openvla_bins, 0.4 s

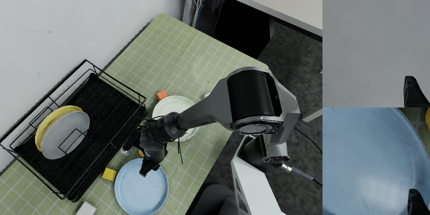R -20 183 695, 0 53 85, 53 -72 45, 24. L -220 282 221, -72 -67 18, 17 -42 -89, 23. Camera 773, 2 -41 -91

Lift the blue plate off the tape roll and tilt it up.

128 130 132 128 128 128 58 128 128 128 128 128 128 58
